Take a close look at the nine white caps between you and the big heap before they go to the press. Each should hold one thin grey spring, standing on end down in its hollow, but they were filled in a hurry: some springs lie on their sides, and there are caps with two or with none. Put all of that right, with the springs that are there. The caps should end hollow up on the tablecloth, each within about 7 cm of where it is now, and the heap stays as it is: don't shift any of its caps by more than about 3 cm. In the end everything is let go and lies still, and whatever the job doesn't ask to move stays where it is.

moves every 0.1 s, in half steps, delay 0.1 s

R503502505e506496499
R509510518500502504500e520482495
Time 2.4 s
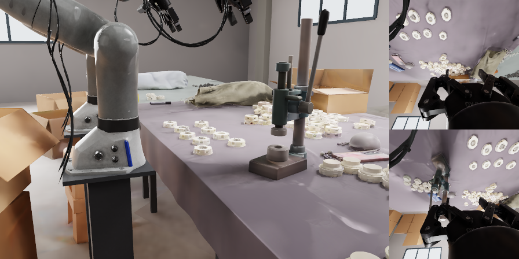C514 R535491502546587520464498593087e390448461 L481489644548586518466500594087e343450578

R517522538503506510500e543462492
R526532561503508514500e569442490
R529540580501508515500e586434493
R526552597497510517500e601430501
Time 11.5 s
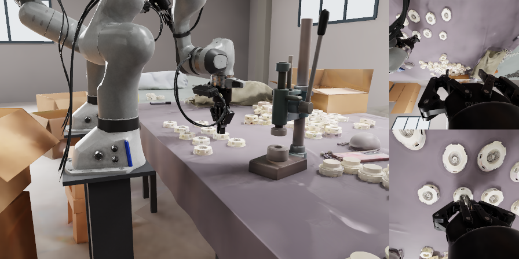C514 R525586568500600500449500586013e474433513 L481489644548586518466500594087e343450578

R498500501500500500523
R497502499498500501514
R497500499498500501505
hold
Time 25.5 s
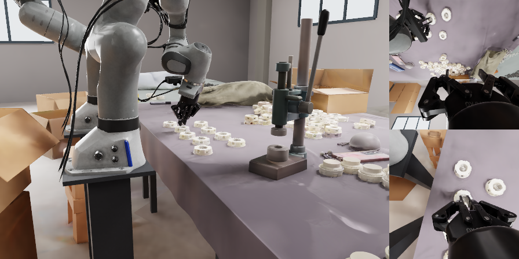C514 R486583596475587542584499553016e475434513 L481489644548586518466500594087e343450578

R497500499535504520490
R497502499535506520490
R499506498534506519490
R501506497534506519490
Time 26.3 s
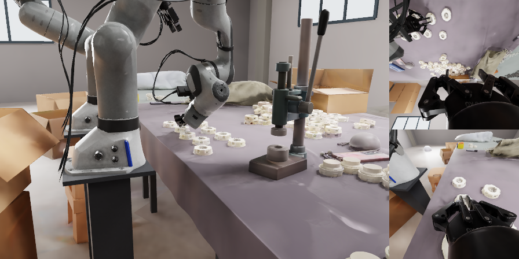C514 R486584596460546579589501545015e497443504 L481489644548586518466500594087e343450578

R497496504498498496521
R495496503497498499511
hold
R503502496
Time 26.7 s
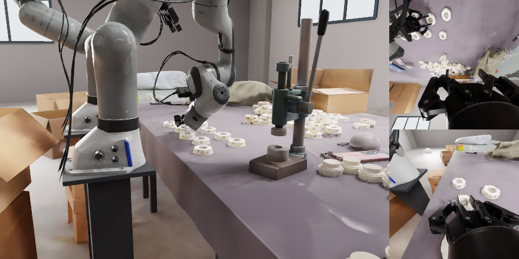C514 R485583596459547578589500546036e498444504 L481489644548586518466500594087e343450578

hold
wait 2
R499488498493498495500
R499476498487498491500
R504468476475496486500
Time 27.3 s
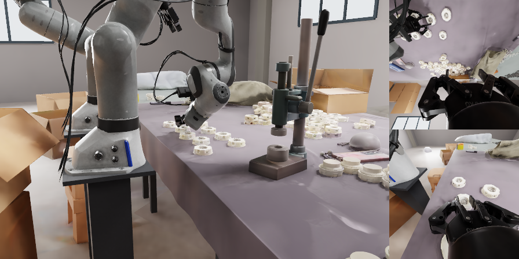C514 R486582596460551576588499547036e493441503 L481489644548586518466500594087e343450578

R508470453471496483500
R514484430474496484500
R515492428478496487500
R513500433481498489500
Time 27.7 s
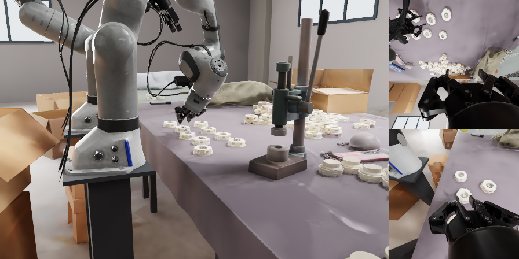C514 R488578584465569563587498550036e477431502 L481489644548586518466500594087e343450578

R515498436481498489500
R515498432480496488500
R517498431479496488500
R515496432481498489500
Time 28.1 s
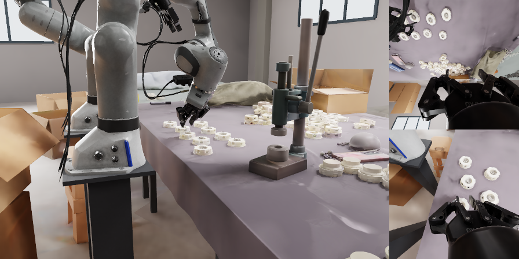C514 R492578570470580552585497553036e467427500 L481489644548586518466500594087e343450578

R514498430480498488500
R514498430480498488500
R515498432479496488500
R516498429479496488500
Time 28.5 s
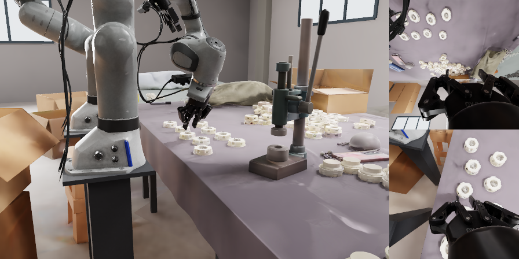C514 R495578556477589540583497555036e457424497 L481489644548586518466500594087e343450578

R517500431480498488500
R515498432479498486500
R516498429477498485500
R512498445481498489500
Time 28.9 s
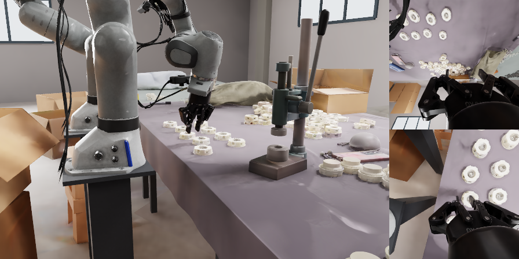C514 R498579541485596525582498557036e449423495 L481489644548586518466500594087e343450578

R512498447481498489500
R514500448481498489500
R512500445480498488500
R507498470489498492500
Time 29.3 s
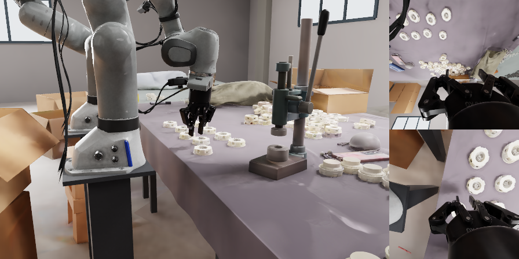C514 R500579531492599512580499559036e444423495 L481489644548586518466500594087e343450578

R509502478492500493500
R511504477491500496500
R508506471490500494500
R508504480493500495500
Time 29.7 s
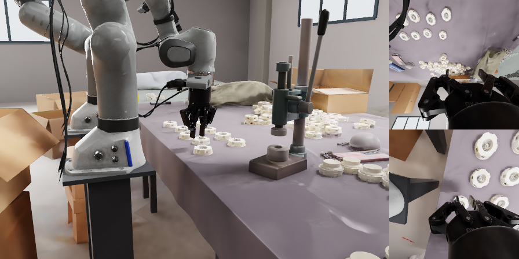C514 R502580526496600506580500560036e442423495 L481489644548586518466500594087e343450578

R505504484493500495500
R506504486494500496500
R508504485494500496500
R506504486494500496500
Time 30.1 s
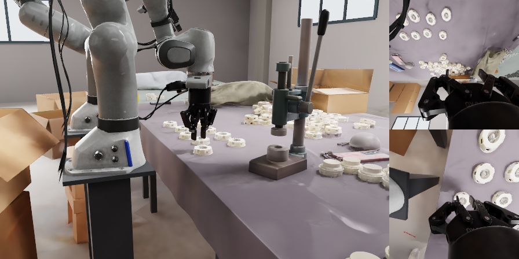C514 R503580523498600502579500561036e442423496 L481489644548586518466500594087e343450578

R504504487496500496500
R504502494
R503500496
hold
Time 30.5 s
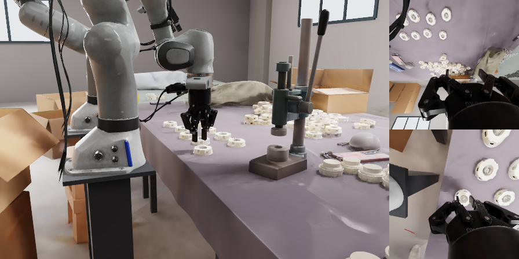C514 R504581521500600500579500561036e442423498 L481489644548586518466500594087e343450578

hold
R505506497
R511516495
R513522491
R514522493
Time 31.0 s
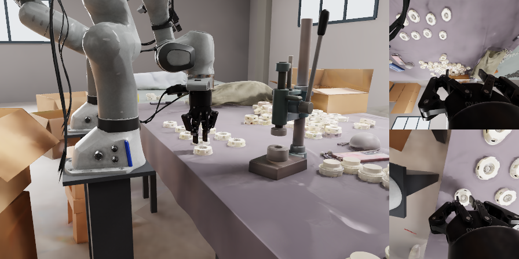C514 R505584520500600500579500561036e447423498 L481489644548586518466500594087e343450578

R510516497
R504514500
R503510501
R502508499
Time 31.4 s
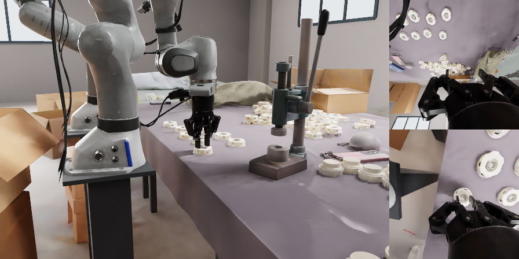C514 R506586519500600500579500561036e456424497 L481489644548586518466500594087e343450578

R500504500500500500464
R500504500500500500464
R497498499501502502466
R496500500501502502477
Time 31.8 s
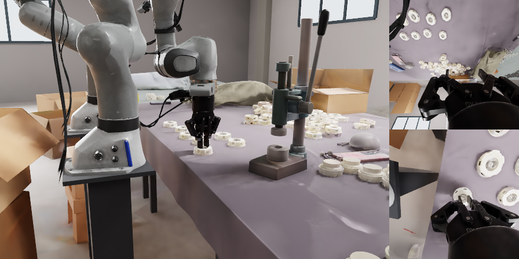C514 R507586519501600499579500562016e456424497 L481489644548586518466500594087e343450578

R500500500500500500500
hold
hold
R500500500500502500514
